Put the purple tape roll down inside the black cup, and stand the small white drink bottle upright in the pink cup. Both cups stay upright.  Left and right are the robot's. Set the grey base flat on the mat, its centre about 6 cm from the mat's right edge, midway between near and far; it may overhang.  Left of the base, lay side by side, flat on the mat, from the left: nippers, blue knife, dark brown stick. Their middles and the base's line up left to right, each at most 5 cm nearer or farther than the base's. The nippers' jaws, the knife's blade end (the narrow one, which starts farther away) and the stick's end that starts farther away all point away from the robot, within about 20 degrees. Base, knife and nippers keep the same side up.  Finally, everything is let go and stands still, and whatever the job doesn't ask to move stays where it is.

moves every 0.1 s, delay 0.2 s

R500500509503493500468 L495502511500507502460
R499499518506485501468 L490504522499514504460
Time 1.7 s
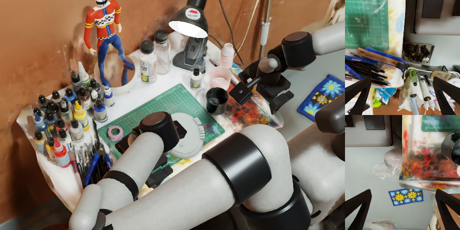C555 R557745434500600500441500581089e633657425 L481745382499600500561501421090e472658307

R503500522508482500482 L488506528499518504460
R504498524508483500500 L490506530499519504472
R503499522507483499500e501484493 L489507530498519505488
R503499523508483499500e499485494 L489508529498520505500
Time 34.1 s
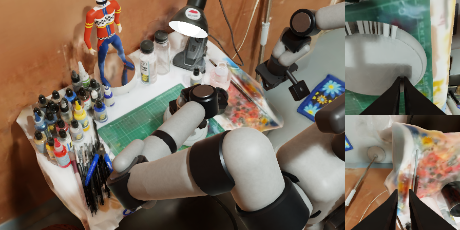C555 R566759458492599511419500442015e628654426 L508771428499600501546501411005e481695351

L502495511500493499495
L500496509500492500495
L501495510500493500495
L502496509500494500495
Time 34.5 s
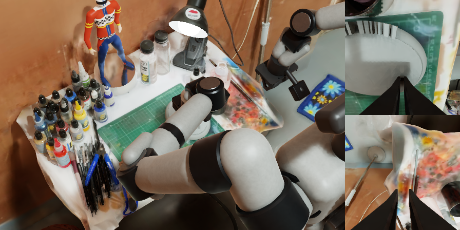C555 R566759458492599511419500442015e628654426 L510770432499600501553501415005e485697356

L500496507500495499495
L499498505500497499495
L498500503
L499501503
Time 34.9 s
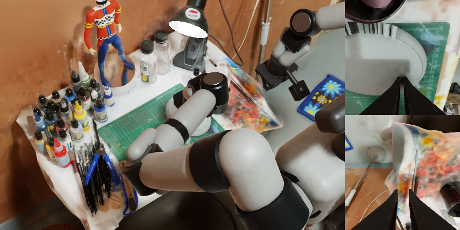C555 R566759458492599511419500442015e628654426 L511770435499600501556501417005e487698358

L498501503
L498498503
L498497503
L498497503500498500517
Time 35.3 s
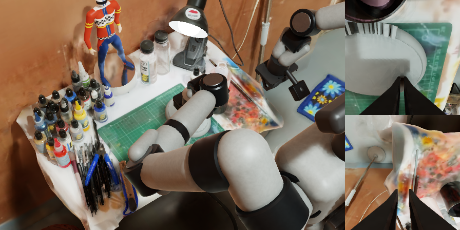C555 R566759458492599511419500442015e628654426 L512772434500600500557500418005e487698359

L498497503500498500517
L498497503500499500514
L498498501
L498499500
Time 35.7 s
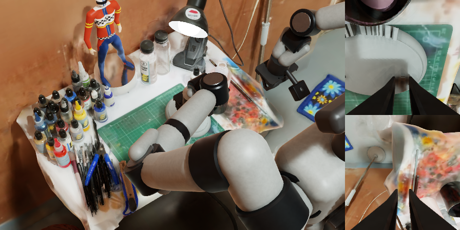C555 R566759458492599511419500442015e628654426 L512771435500600501557501418021e487698359

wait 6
L499488500
L500475500
L497469497501506500500
L494473490501513501500
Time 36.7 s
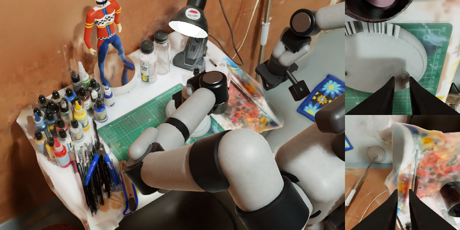C555 R566759458492599511419500442015e628654426 L511765436500600501557501418021e485695357

L487480481500518502500
L485483478499520502500
L483487478499519502500
L483493477500518501500
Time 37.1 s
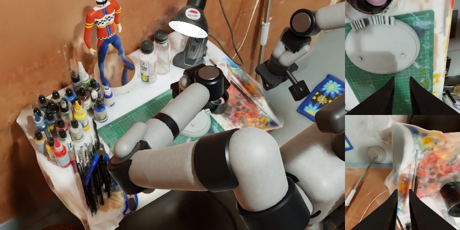C555 R566759458492599511419500442015e628654426 L507757431498600503539503408021e479687352

L485497476500519501523
L484499477500519501523
L483498478501520502513
L483499477501520502500
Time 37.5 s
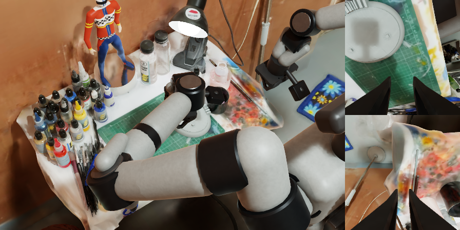C555 R566759458492599511419500442015e628654426 L500755423497600503513503401043e473680341

R493507495 L483500475500520502500
R486514490 L482501476501520502500
R482521484499501500500 L482500476501520501500
R481524481 L482500475501520501500
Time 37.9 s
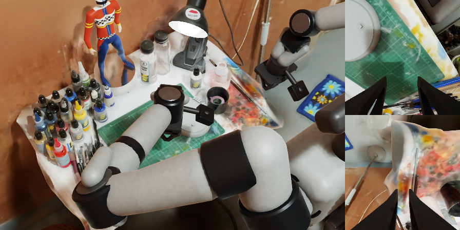C555 R564761458492599513418501442015e627655427 L493754415495600505484504401044e470673330

R486524486 L482500476501520501500
R490524490 L482501475501520501500
R497521496 L481501475500520502500
R500518498 L480501474500519502500
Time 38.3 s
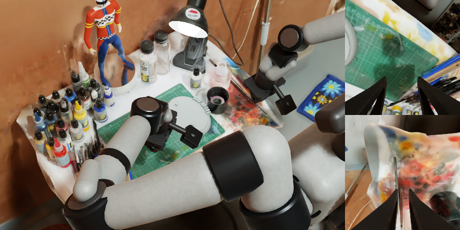C555 R558770453491599511418499443015e623661430 L486754406495600508455505411044e469666322

R500512500 L482501476501519501500
R499508500 L483502476500519501500
R498504501 L485501478500519501500
R499501503 L487500482500520500500
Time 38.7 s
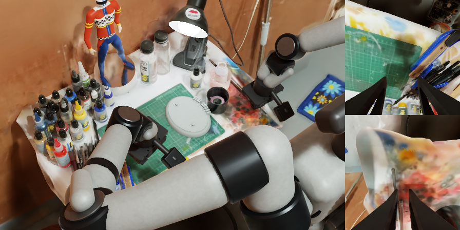C555 R559775453493599512418501443015e622664431 L478755397493599510432503427044e470662316

R500501504 L487500481500516500500
R500501505 L486499483501510500500
R500500505 L490499485500506500500
R500500504 L494503489500509500500
